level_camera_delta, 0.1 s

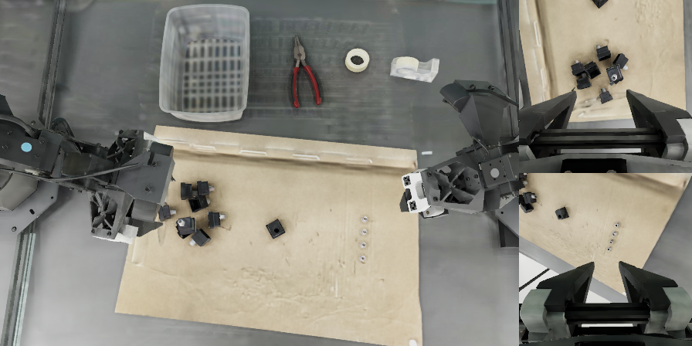R 192 627 110, -44 90 -6, 89 44 15, 28. L -177 671 124, 42 90 -9, -19 -1 -98, 64. Camera 788, -4 97 24, 100 4 0

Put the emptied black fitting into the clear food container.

R500500500500500500499 L500500500500500500498
